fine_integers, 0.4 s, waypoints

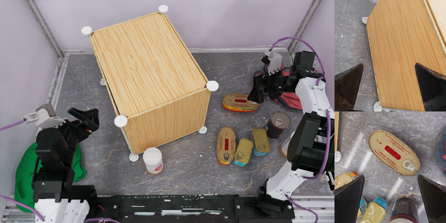R 397 -320 143, 52 51 -69, 54 -82 -20, 84. L 237 292 255, 98 4 -20, 15 -82 56, 84. Camera -156 1 961, 50 3 -86, 1 -100 -3
39727,-31989,14270,-24901,-6263,-9568,8400,23747,29203,25452,20782,6950,17225,8400

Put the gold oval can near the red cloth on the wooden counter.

40919,-33336,13181,-20761,-13354,-8848,8400,23748,29203,25457,20780,6949,17227,8400
